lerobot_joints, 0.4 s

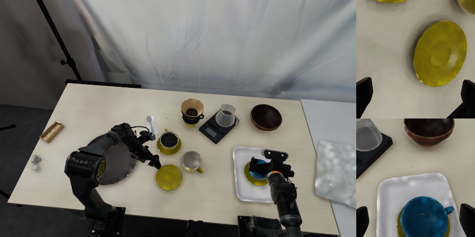R joints -3 46 -24 -5 27 7, 238 -330 191, 73 -8 -68, -11 -99 0, 99. L joints -10 97 -53 -34 61 41, 236 157 86, -16 -46 -87, -43 -77 48, 99. Camera -137 15 1023, 56 3 -83, 8 -100 2
{"right_j1.pos": -3.0, "right_j2.pos": 46.4, "right_j3.pos": -24.4, "right_j4.pos": -5.3, "right_j5.pos": 27.1, "right_j6.pos": 6.8, "right_grip.pos": 99, "left_j1.pos": -9.6, "left_j2.pos": 97.3, "left_j3.pos": -53.0, "left_j4.pos": -34.0, "left_j5.pos": 61.3, "left_j6.pos": 40.5, "left_grip.pos": 99}

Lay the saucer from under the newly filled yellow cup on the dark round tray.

{"right_j1.pos": -3.0, "right_j2.pos": 46.4, "right_j3.pos": -24.4, "right_j4.pos": -5.3, "right_j5.pos": 27.1, "right_j6.pos": 6.8, "right_grip.pos": 100, "left_j1.pos": -8.2, "left_j2.pos": 101.8, "left_j3.pos": -53.5, "left_j4.pos": -36.4, "left_j5.pos": 61.7, "left_j6.pos": 39.4, "left_grip.pos": 100}
